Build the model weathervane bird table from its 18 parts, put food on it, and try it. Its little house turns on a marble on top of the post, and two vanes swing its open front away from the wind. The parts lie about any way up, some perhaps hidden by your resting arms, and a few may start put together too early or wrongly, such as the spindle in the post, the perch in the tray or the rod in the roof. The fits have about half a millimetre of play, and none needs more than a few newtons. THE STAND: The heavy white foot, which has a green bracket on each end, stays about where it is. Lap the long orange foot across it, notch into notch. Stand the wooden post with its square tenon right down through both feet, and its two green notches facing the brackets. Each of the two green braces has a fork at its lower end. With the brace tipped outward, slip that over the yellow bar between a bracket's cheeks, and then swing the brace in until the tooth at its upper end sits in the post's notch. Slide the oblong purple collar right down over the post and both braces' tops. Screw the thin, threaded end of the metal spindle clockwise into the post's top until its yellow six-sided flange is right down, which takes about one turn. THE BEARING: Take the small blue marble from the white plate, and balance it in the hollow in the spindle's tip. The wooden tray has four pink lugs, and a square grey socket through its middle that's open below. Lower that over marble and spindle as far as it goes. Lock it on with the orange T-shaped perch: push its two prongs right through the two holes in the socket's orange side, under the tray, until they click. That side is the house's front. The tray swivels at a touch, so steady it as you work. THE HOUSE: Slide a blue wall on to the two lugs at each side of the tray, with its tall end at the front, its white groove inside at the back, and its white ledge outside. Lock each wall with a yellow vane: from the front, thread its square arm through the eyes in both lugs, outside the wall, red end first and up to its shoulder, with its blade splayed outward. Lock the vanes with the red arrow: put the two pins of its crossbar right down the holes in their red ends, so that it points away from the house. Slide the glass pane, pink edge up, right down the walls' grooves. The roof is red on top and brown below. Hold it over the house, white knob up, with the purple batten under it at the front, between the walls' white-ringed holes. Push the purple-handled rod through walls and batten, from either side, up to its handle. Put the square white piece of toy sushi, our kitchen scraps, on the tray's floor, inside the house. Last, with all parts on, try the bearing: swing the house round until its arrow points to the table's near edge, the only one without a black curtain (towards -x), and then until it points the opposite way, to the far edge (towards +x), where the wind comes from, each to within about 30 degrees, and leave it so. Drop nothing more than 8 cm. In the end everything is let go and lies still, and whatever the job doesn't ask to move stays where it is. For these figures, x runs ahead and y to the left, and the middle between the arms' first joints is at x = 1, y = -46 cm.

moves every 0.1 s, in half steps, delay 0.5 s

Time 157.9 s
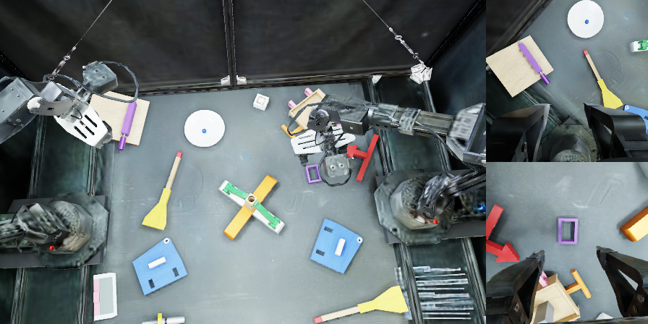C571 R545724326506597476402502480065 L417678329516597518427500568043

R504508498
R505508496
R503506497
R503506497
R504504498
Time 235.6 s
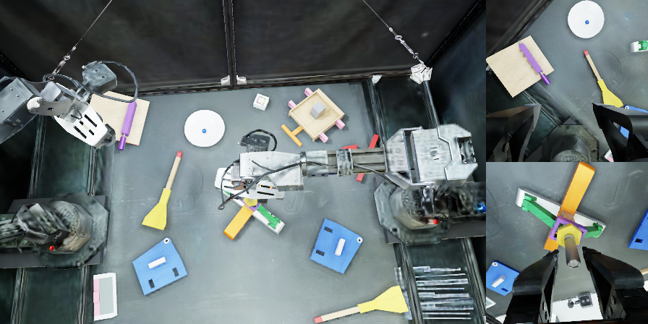C571 R499708297502600499598498480029 L417678330516597518427500568066

R497494508
R497496508
R497494508
R497494508
R497496508
R497496508501500502470
R497496508501500502470
R497496508501500502484
R499496507501500502485
R499494507501500502485
R499496507
R499496507
R498496505
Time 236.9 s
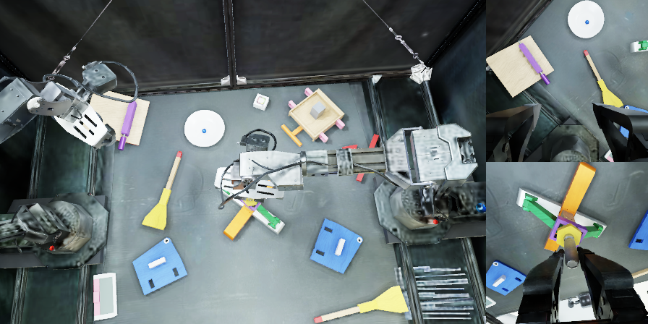C571 R499708297502600499598498481015 L417678330516597518427500568066

R499496507
R499496507
R499496507
R498496505
R499496507
R498496505
R498496505
R499496507
R498496505
R498496505
R498496505
R500496504
R498494505
R498496505
R498496505
R500496504
R499498507
R500496504
R500496504
R498496505
R500496504
R500496504
R500496504
R500498504501520502490
R500500506501540502490
R500500504501550502490
R500500500500500500490
R500500500500500500490
hold
R500500500500508500490
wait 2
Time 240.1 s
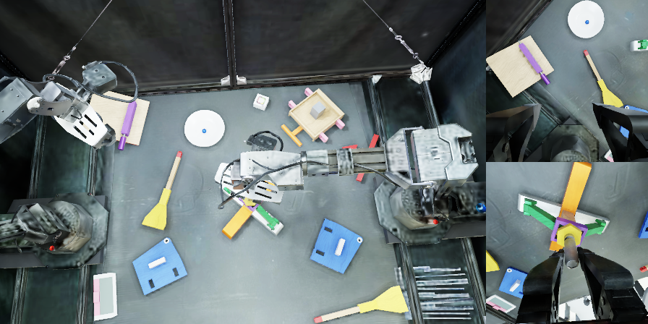C571 R498708297501600499594499466015 L417678330516597518427500568066

hold
R500500500500502500531
R500500500500500500531
R499498498500500500524
R500500500500500500506
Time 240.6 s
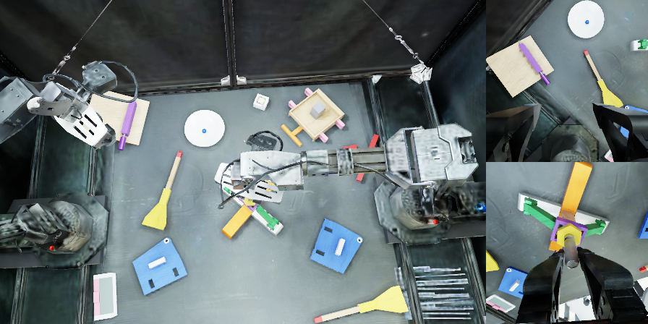C571 R498708297501600499594499465015 L417678330516597518427500568066

hold
hold
R499482498
R498468501
R498444501
